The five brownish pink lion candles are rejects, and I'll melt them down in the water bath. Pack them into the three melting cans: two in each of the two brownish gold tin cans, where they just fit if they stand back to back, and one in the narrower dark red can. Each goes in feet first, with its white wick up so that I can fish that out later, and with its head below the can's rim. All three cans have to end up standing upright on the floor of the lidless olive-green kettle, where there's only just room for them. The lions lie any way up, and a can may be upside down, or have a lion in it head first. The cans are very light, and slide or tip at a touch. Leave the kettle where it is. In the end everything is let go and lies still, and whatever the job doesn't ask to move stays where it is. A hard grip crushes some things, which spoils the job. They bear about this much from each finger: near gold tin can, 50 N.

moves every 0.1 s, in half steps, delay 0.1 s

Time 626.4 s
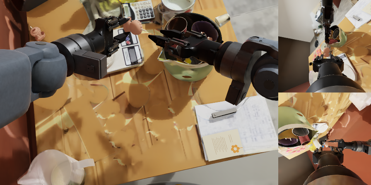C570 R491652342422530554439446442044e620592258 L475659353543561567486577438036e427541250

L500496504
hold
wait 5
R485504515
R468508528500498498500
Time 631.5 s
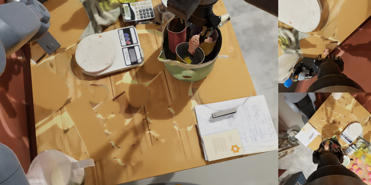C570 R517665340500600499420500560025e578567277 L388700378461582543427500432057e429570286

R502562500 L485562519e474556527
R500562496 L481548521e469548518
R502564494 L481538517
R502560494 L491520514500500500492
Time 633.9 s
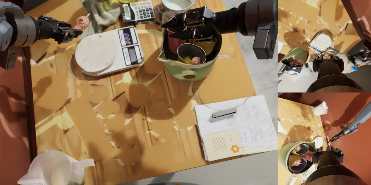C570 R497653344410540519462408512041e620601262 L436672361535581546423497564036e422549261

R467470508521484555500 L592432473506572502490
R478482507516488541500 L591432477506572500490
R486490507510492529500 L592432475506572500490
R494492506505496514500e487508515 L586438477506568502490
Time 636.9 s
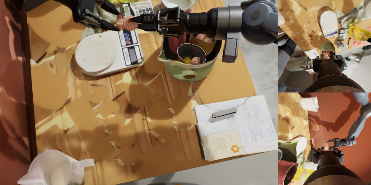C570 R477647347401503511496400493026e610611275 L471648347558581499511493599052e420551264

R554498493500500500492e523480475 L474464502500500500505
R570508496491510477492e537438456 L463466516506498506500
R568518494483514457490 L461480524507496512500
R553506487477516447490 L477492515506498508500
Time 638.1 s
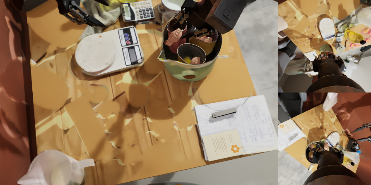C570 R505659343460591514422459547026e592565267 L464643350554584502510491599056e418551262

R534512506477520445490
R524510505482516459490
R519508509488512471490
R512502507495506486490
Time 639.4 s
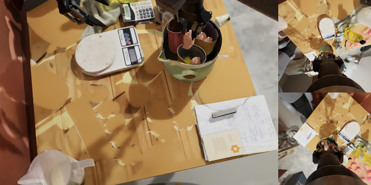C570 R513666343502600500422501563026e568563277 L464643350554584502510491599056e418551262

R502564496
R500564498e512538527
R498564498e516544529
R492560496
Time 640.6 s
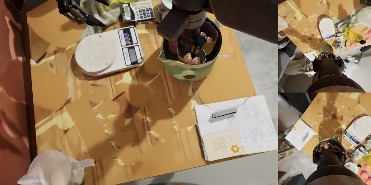C570 R513687343503600499422503563032e571576285 L464643350554584502510491599056e418551262

R498406504
R498404506502500500516e507470478
R498408506502500500516e503472480
R498428504502500502525
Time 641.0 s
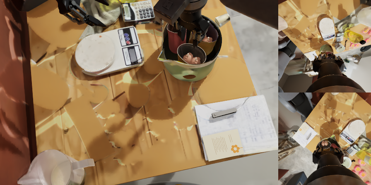C570 R513669343503600499422503563039e572570281 L464643350554584502510491599056e418551262

R498446504502500502517
R500474502500500500510
R500492502
hold
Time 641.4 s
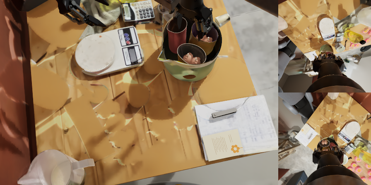C570 R513660343502600499422502563060e572567279 L464643350554584502510491599056e418551262

hold
hold
hold
hold
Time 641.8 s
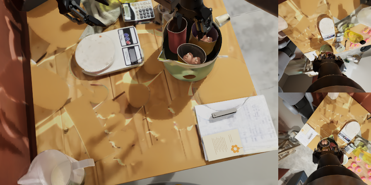C570 R513660343502600499422502563060e572567279 L464643350554584502510491599056e418551262

hold
hold
hold
hold
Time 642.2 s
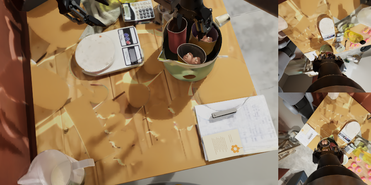C570 R513660343503600499422502563060e572567279 L464643350554584502510491599056e418551262

hold
hold
hold
hold
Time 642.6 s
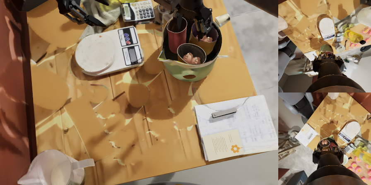C570 R513660343503600499422502563060e572567279 L464643350554584502510491599056e418551262

done
